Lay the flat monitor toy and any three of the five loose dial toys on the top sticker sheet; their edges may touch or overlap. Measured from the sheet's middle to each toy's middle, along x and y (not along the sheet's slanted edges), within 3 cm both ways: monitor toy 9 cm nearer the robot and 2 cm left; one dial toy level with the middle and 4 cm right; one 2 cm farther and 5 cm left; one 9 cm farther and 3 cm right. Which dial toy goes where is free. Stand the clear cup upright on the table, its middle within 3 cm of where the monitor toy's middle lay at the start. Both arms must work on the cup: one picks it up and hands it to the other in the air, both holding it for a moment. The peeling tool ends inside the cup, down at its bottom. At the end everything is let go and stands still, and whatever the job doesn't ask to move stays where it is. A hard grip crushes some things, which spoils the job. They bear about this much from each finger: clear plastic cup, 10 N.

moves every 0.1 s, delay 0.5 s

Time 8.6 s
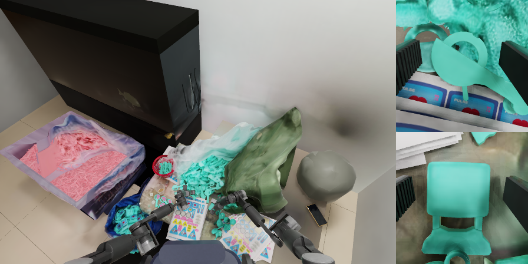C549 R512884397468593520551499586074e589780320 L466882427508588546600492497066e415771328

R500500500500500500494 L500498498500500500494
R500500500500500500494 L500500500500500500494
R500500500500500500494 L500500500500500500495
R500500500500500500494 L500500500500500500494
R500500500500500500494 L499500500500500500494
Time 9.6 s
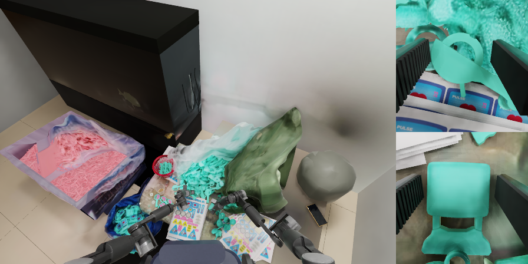C549 R512884397468593520551499586062e589780320 L466881426508588546600492498052e414773327

R500500500500500500495 L500500500500500500495
R500500500500500500495 L500500500500500500495
R495491504500500500460 L500500500500500500460
R490482508
R487470501 L500481499
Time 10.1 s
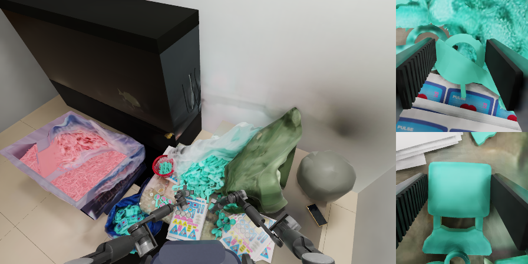C549 R512884397468593520551499586054e589780320 L466881426508588547600492498044e414773327

R485461493 L501463497
R472475479 L507471477493506503490
R459492467501501500490 L512484457486511506490
R452499460 L513492458486510506490
R450499459 L513497462488510506490
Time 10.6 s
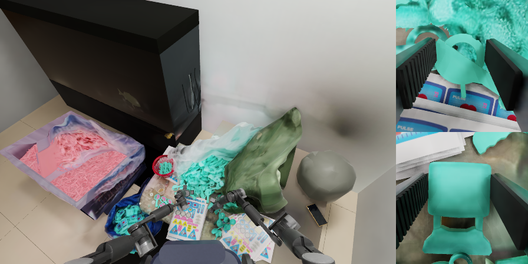C549 R508877397467593519552501585054e587780320 L466878426507589546600493498044e413773327

R451498459500500501490 L510509476493506503490
R451498459500501501490 L506518489497502500490
R451498459 L501513494
R450497458499500501490 L500503498
R457500464499501501490
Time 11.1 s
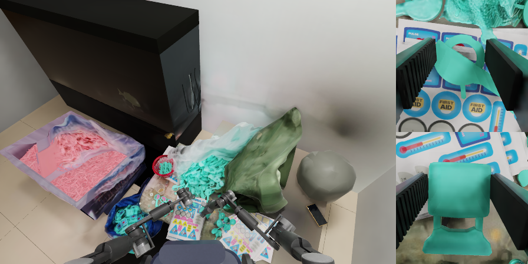C549 R490870382469592521554499584054e581782315 L470870407504597525599500483044e411774326

R463504470
R477513481
R488522490
R497515496
R500504497
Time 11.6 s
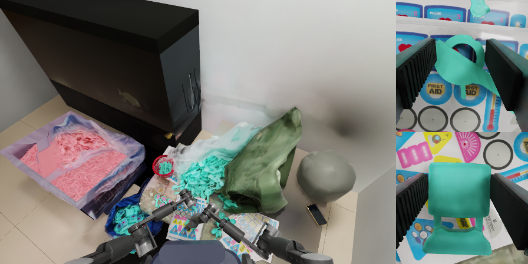C549 R467870362468592522556499583054e567784306 L472875404504597522598500481044e414773327

hold
hold
R499503500 L500503500
R498505501 L500507500
R499503500500500500515 L499508500
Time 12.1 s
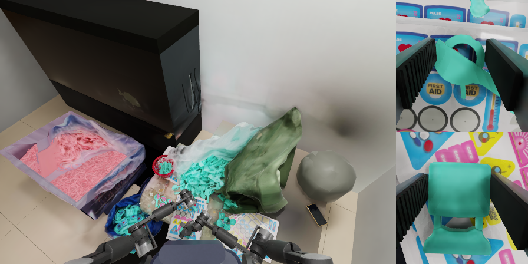C549 R461877356468592521555500583054e560783302 L472875404504597522598500481044e414773327

R500500500500500500515 L500507499
R500497500500500500514 L500503499500500501514
R500495500500500500506 L500500500500500501514
R507479509501504500479e511500508 L500497500500500500513
R514465517502508501478e518501511 L500495500500500500506
R527477536504515503485 L495481505501504499490
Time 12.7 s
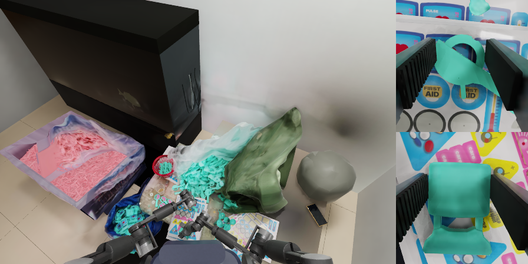C549 R460878356468592521555500583058e559783302 L472877404504597522598500481044e415772327

R538494549505522504500 L490466509502509498490
R543500551505523504500 L474478522506521496493
R543501549505523504500 L462494533509532494500
R544501550505523503500 L452501535509533494500e442497504
R543500549504523504500e507500504 L449501537509533495500e451489509
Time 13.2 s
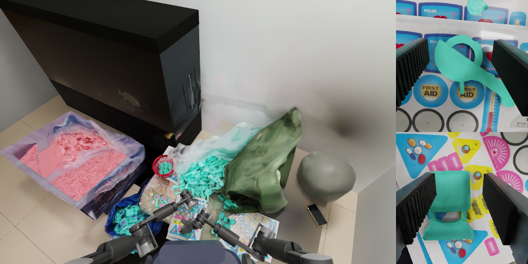C549 R465867364469591528566500575042e564784304 L472874404505597522598500478053e410773327

R542500550504523504500e504498507 L456505533508528495500
R542500551505523503500 L463509530507523495500
R538503547505521503500 L476505518503511499500
R534509542504519504500 L491499507
R519506522502510502500 L500499501
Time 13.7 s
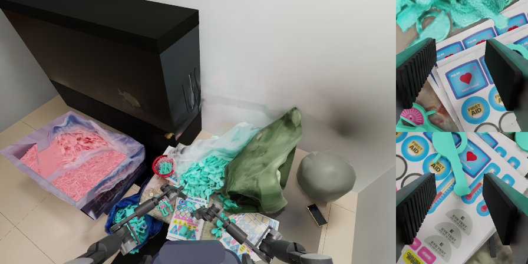C549 R485867389478586546591500542043e571786304 L459868416527593526573498432044e390773329

R504501504
hold
hold
hold
hold
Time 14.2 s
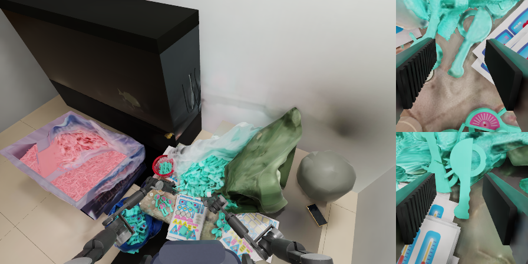C549 R506870414493580559600505504043e569784307 L446870425538589524552501415044e382766335

R499512498500501497480 L501513501503503498481
R498524496500502494480 L503527501505506496481
R496523496499501496487 L501529499502502497489
R496520497 L501525499
R498514500 L502511500
R500510500e500495509 L503501500
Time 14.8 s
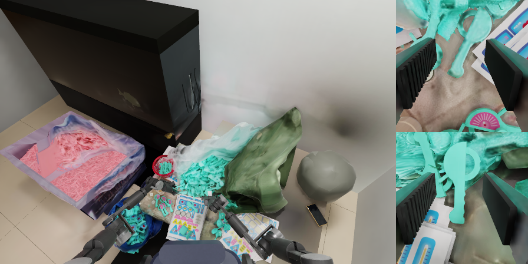C549 R506872414495580560600503504037e567783308 L447872426540588526549503413037e384766335

R500505500e502497507
R501500502
R500500500501500500486
R500500500501500500486
R501500500500500500492
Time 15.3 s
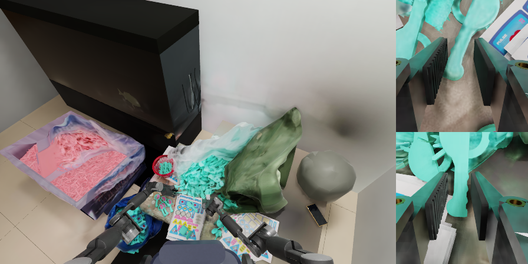C549 R505882412499581558600500502021e561781310 L447882425542587526548503412024e391765336

R500500500500500500495
R500500500500500500495
R500500500500500500495
hold
hold
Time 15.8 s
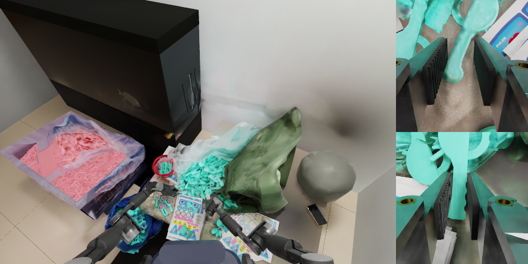C549 R505881413499581559600500503014e561780311 L447882425543587526548503412024e391765336

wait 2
L500500499500500500496
L500501498
L500502497
L499501497
L500500497
L500501498
L500503498500500500496
L501502498
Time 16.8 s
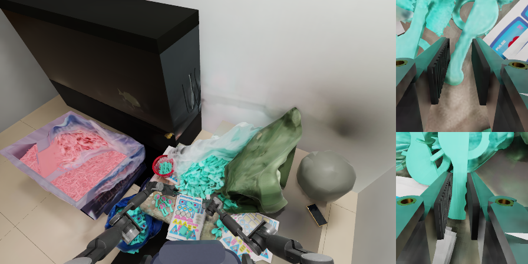C549 R505881413498581559600500503014e561780311 L448882425543586526548503412020e390766336

L501502497
L500501497
L500501497
L500501497
L500501498500500500492
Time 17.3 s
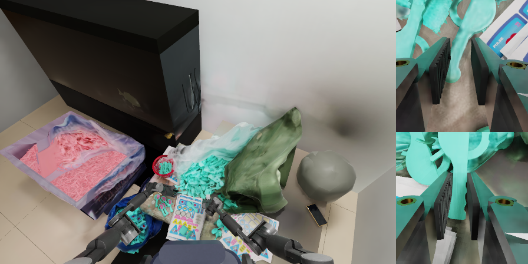C549 R505881413498581559600500503014e561780311 L448882425543586527548503413016e389767335

L499501499500500500492
hold
L500501499500500500505
hold
hold
